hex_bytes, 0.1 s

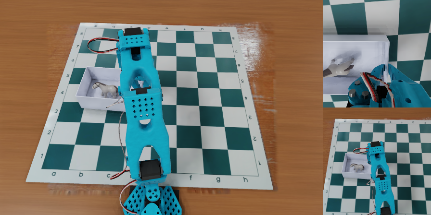R -54 430 326, 0 100 -2, 100 0 -9, 1. Camera 476, 1 84 54, 100 -2 0

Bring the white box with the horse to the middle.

8018077DB8068167EAFFF
